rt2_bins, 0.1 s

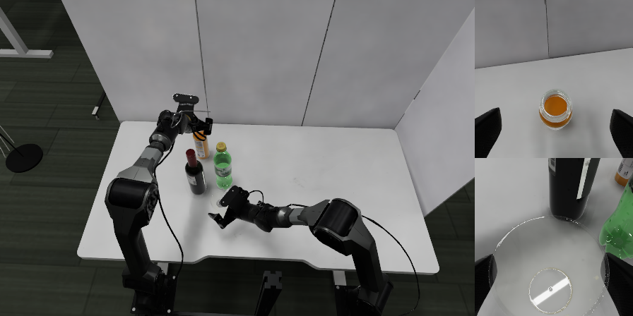R 279 130 67, 43 70 -57, 85 -52 0, 94. L 504 234 221, 64 -9 -76, -14 -99 0, 99. Camera -179 37 1024, 56 4 -82, 6 -100 -1

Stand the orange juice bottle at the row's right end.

0 124 122 131 128 128 128 11 132 127 122 128 128 128 0
